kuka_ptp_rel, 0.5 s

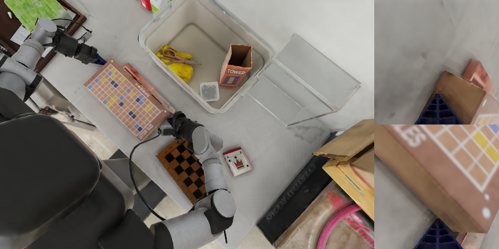R joints -49 -38 69 -73 72 -43 -33, 303 8 18, -18 71 -68, 69 58 43, 0. L joints -13 47 10 -37 98 78 107, 303 419 19, 40 -58 -71, 50 -51 70, 0. Camera 249 -168 1019, 10 9 -99, 68 -74 0

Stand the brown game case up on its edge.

R: PTP_REL {A1 -1.06, A2 0.91, A3 0.25, A4 -0.07, A5 0.90, A6 0.14, A7 2.00}
L: PTP_REL {A1 3.38, A2 -0.50, A3 0.36, A4 -7.83, A5 -0.35, A6 -1.59, A7 -4.72}
